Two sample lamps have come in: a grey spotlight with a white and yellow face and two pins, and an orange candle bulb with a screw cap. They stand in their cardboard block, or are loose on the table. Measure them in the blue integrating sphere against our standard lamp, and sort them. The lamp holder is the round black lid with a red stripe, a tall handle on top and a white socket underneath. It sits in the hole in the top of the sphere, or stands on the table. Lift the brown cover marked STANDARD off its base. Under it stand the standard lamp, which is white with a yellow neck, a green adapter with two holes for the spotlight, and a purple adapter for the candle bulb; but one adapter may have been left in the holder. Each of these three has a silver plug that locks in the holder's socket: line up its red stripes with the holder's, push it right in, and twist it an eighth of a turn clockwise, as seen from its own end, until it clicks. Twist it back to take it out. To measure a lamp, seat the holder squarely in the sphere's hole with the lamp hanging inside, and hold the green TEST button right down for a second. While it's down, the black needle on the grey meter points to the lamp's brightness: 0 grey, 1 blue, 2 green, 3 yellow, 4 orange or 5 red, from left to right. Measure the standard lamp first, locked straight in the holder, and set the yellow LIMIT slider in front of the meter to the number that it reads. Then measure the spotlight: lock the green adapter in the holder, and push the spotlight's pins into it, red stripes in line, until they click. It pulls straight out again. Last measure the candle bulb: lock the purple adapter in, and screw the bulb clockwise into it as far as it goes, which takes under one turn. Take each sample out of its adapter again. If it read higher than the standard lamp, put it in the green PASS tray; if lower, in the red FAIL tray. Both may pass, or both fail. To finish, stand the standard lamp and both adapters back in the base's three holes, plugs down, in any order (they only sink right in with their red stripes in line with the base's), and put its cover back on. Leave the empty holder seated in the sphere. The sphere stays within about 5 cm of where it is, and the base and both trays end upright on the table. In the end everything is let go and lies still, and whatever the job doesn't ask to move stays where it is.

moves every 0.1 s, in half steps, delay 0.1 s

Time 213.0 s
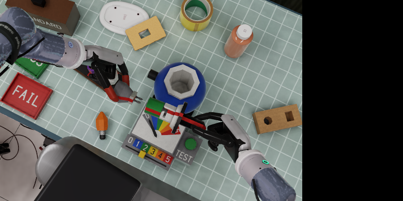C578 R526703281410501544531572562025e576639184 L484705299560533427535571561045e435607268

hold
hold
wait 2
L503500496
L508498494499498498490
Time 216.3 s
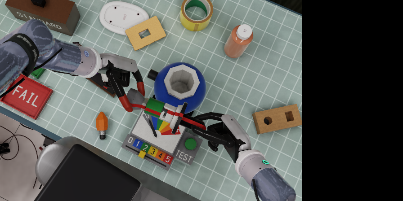C578 R526703281410501544531572562025e576639184 L493705294562532428535571561062e439606265

L495502503
L496502504
L497502504
L477494520499496498500
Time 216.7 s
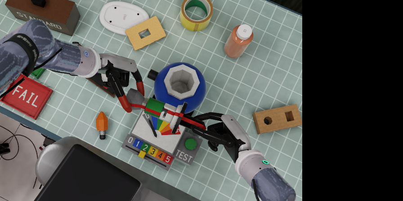C578 R526703281410501544531572562025e576639184 L493705295562532428534571561063e438606265

L455486540497490495500
L458484541499490494500
L470492520496484488500
L475498503492476484500
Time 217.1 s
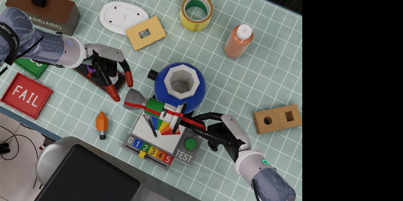C578 R526703281410501544531572562025e576639185 L486703301567529432533571563063e434607268

R498494510503492487490 L473502500489470483500
R496490520505484473490 L475500503490472480500
R499488525507482465490 L475500503490470480500
R500492522507482465490 L475500503488468481500
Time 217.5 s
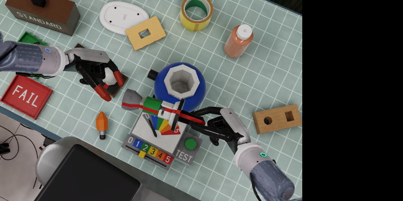C578 R525702283408510538535567566025e574636188 L480704301581516444530571564063e423606270

R500492522507480465490 L476500501488470481500
R500492522505480466490 L475502503490470480500
R498490523505482466490 L486500503494482487500
R500490522507482465490 L496496502496494496500
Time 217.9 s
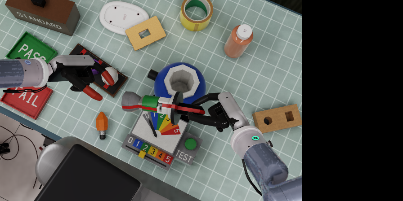C578 R525699288408531526539554574025e571631195 L475704302592503460526571565063e414608272

R500490522507480465490 L504494500
R501490524507482465490
R498490523507482465490
R498492523507482465490
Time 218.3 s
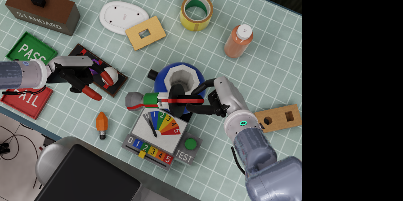C578 R524697293416551516540540582025e566627201 L475704301592501461526572564063e413608272

R501492524505482466490
R500492522505482466490
R500490522508482467490
R500490522507480465490
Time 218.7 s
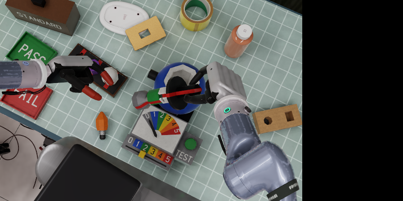C578 R522694298430571508535525590025e561625208 L475704301592501461526572564063e413608272

R501490524507482465490
R499490525507484465490
R501492524507482465490
R502490526507482465490
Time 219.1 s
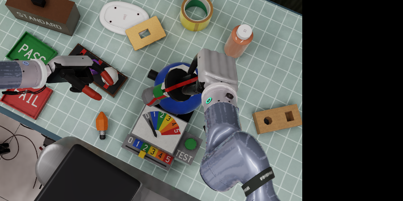C578 R521692303449586504527512596025e556623213 L475704302592501461526572564063e413608272

R502490526507482465490
R501490524507482465490
R501490524506484468490
R503490523507484465490
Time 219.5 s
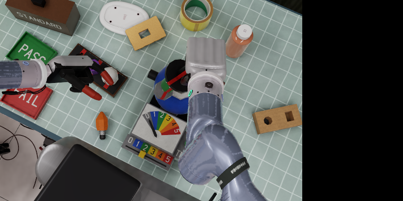C578 R520690308467594503517503599025e551622217 L475704302592501461526572564063e413608272

R503488525507482465490
R502490521506482468490
R504492516505490479490
R504504509503494487490
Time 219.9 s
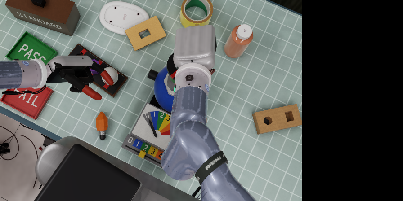C578 R520688312488599505504496600025e547622220 L475704302592501461526572564063e413608272

R506512508502496490490
R505514506502496490490
R504512507503496487490
R504512507503496487490
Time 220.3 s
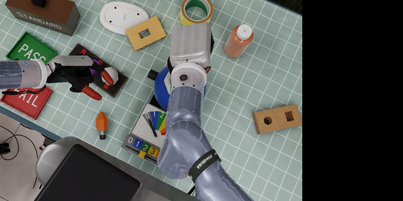C578 R520690313493600506501494600025e546623221 L475704302592501461526572564063e413608272

R505510506502496490490
R508504503
R507500501
R507500501
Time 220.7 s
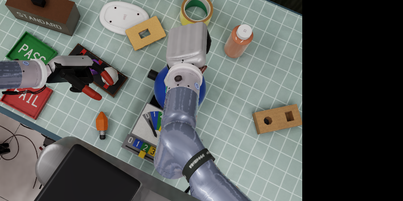C578 R519692314497600506498494600025e545624223 L475704302592501461526572564063e413608272

R507500501
R507500501
R505500502
R504500500
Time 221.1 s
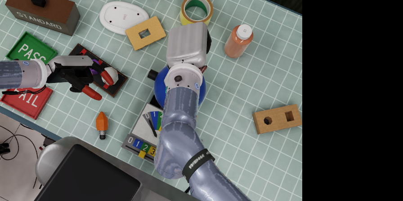C578 R520692314498600507498493600025e545624223 L475704302592501461526572564063e413608272

hold
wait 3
R505516497
R510532493
R505558493
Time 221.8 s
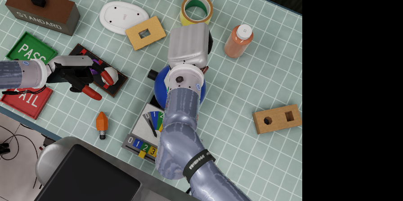C578 R521695314498600507499493600025e545626223 L475704302592501461526572564063e413608272

R500570496
R498556496
R501554497
R498562501
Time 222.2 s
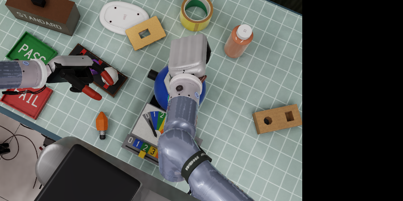C578 R521705313498600507498493600025e547631226 L475704302592501461526572564063e413608272

R498556496
R499546498
R501540502
R501542497
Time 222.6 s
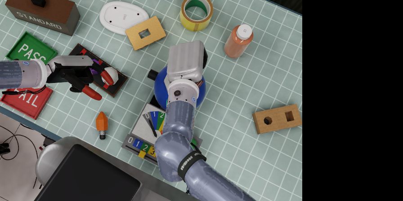C578 R521715313498600507498493600025e547638228 L475704302592501461526572564063e413608272

R500532500
R500524500
R500520500
R500518500
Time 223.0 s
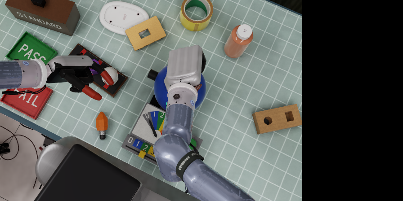C578 R521722313498600507498493600025e547643230 L475704302592501461526572564063e413608272

R500516500
R500516500
R500516500
R499514498
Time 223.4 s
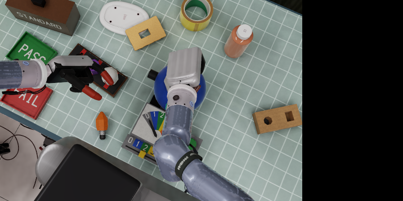C578 R521725313498600507498493600025e547645230 L475704302592501461526572564063e413608272

R499508498
hold
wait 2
R500502500500502500532
R500502500500502500532
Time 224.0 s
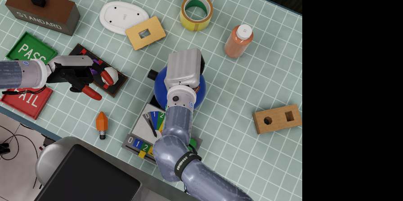C578 R521726313499600507499493600026e547646231 L475704302592501461526572564063e413608272

R500500500500500500522
R497500499500500500506
hold
hold
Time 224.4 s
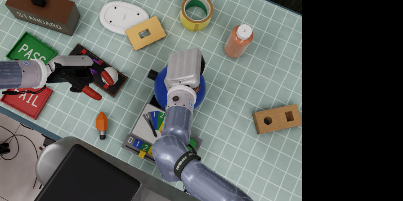C578 R521726313499600507499493600046e547645230 L475704302592501461526572564063e413608272

hold
R501458493
R503414487499502503500
R508444471503508510489
R511506450502510517489
R516542434498510519500
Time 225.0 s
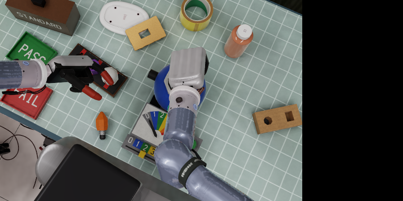C578 R521716309494599508502492600044e549639227 L475704302592501461526572564063e413608272

R514528457498508510500
R515546444492508511488
R516564425488512517488
R523580406485514519493
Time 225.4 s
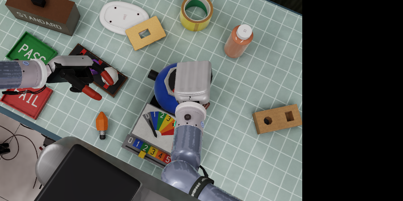C578 R522716304484598515507486599035e555642223 L475704302592501461526572564063e413608272

R519580417482510513500
R500500500500500500500
R500500500500500500500
R486476516508498503500
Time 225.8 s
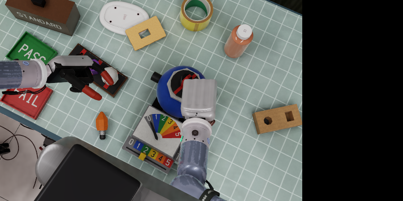C578 R524721299480597514511488599026e559645221 L475704302592501461526572564063e413608272

R502522481495502503500
hold
R502502499500500500474
R503504496498500501474
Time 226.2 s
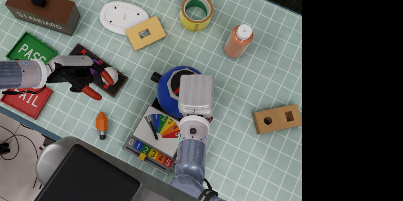C578 R523720299479597515511487599005e559645221 L475704302592501461526572564063e413608272

R502508495
R502508495
R502508495
R503506496501502502500
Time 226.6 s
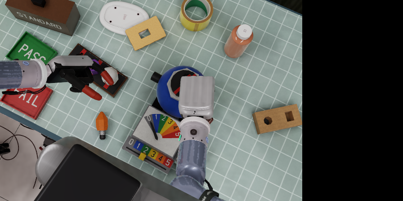C578 R523722298479597514511488599000e559645221 L475704302592501461526572564063e413608272

R504506496
R502508495
R502508495
R502508495498502501500
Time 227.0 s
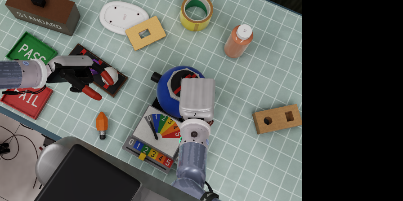C578 R523723297478596515512487599000e560646220 L475704302592501461526572564063e413608272

R504506496
R503508496
R503508496
R502508495
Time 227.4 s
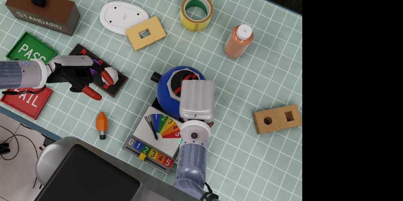C578 R523724296478596514512488599000e560647220 L475704302592501461526572564064e413608272

R502506495499500503500
R502508495
R503506496
R503506496
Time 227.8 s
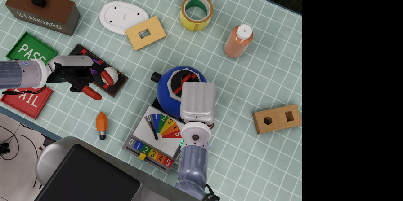C578 R524725296476596514513489599000e561648220 L475704302592501461526572564064e413608272

R502508495500502500500
R502508495
R500506496499502503500
R502506495
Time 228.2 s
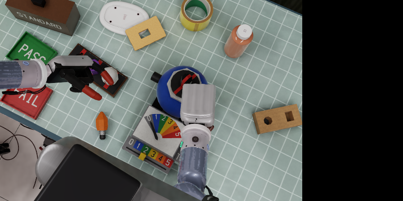C578 R524727295476596514514489598000e561649220 L475704302592501461526572564064e413608272

R502506495
R500506496
R503508496
R503508496
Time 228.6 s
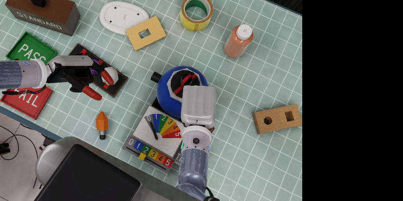C578 R524728294475596514514489598000e561650219 L475704302592501461526572564064e413608272

R502508495
R502506495499502503500
R502506495
R502506495
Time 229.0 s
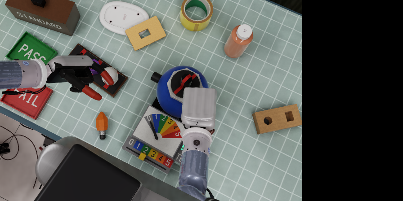C578 R524729293475596514515489598000e562651219 L475704302592501461526572564064e413608272

R500508496
R503508496
R503506496
R503506496
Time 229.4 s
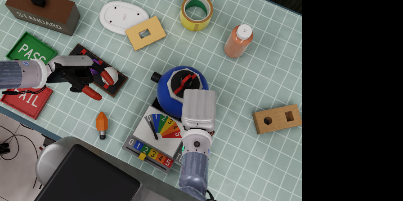C578 R524730292474596514515490598000e562652219 L475704302592501461526572564064e413608272

R502508495499502503500
R502508495
R502506495
R502506495
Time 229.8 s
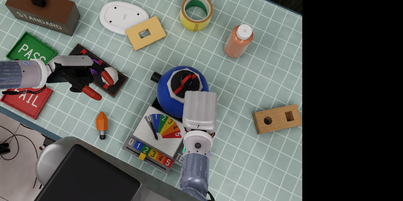C578 R524731292473595514516490598000e562653218 L475704302592501461526572564064e413608272

R502508495
R502508495
R502506495
R503506496499502503500
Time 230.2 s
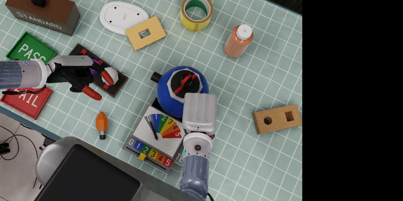C578 R525733290473595514516490598000e563654218 L475704302592501461526572564064e413608272

R503508496
R502508495
R502506495
R502506495
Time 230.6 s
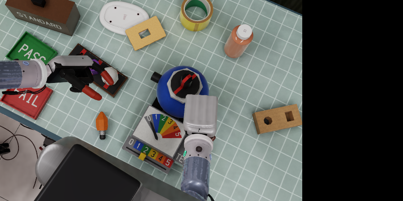C578 R525734290472595514516491598000e563655218 L475704302592501461526572564064e413608272

R502506495
R502508495498502501500
R503508496
R503508496
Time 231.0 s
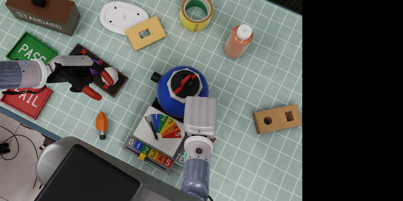C578 R525735289472595513517491598000e564656217 L475704302592501461526572564064e413608272

R502508495
R503506496501502502500
R503506496
R502508495
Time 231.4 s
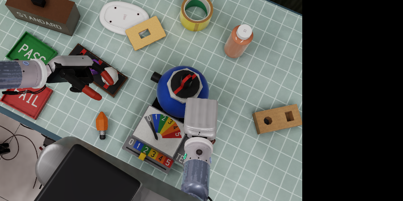C578 R525736288471595514518491598000e564657217 L475704302592501461526572564064e413608272

R502508495
R502506495499500503500
R502506495
R503506496
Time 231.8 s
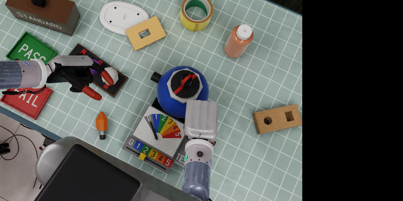C578 R525737287470595513518492598000e564658216 L475704302592501461526572564064e413608272

R503506496
R502508495
R502508495498502501500
R500508496
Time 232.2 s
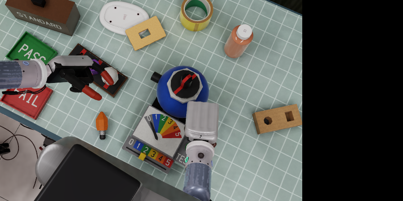C578 R526738287470594513518492598000e565659216 L475704302592501461526572564064e413608272

R500506496
R502506495
R503506496501502502500
R502508495
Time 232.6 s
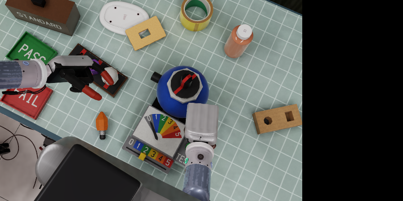C578 R526740286469594513519493598000e565660215 L475704302592501461526572564064e413608272

R502508495
R504508494
R503504496
hold
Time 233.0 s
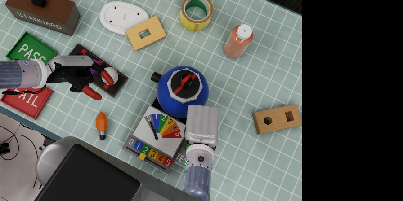C578 R526741285469594513520493598000e565661215 L475704302592501461526572564064e413608272

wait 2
R502502499498500501500
R501506497
R503506496
R500506496499502503500
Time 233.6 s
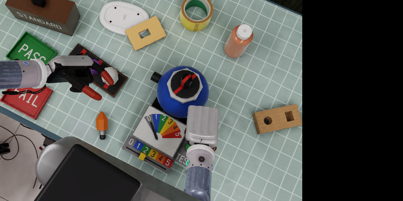C578 R526741284469594513520493598000e565661215 L475704302592501461526572564064e413608272

R500506496
R500508496
R500508496
R502508495
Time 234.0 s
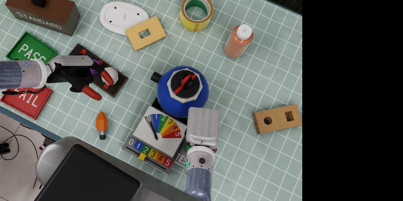C578 R526743284468594513521494598000e566662214 L475704302592501461526572564064e413608272

R503506496
R503506496499502503500
R500506496
R500508496
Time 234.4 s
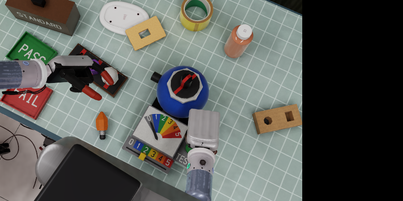C578 R527744283467594513521494597000e566663213 L475704302592501461526572564064e413608272

R500508496
R503508496
R501506497
R500506496
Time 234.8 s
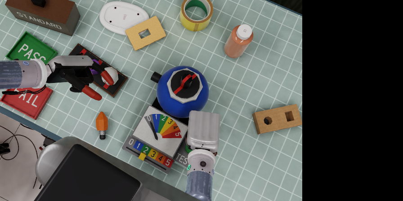C578 R527745282467593513522494597000e566665213 L475704302592501461526572564064e413608272

R500506496499500503500
R502508495
R503508496
R503506496
